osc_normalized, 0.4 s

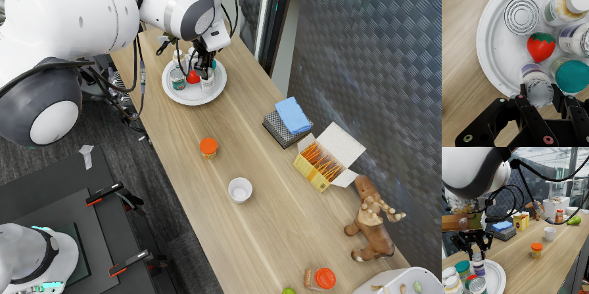R 611 306 81, -2 -1 -100, 71 71 -2, 39. Camera 376 -274 813, 19 40 -90, 90 -44 0

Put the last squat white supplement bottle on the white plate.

[-0.001, 0.003, 0.002, 0.000, 0.000, 0.000, 1.00]
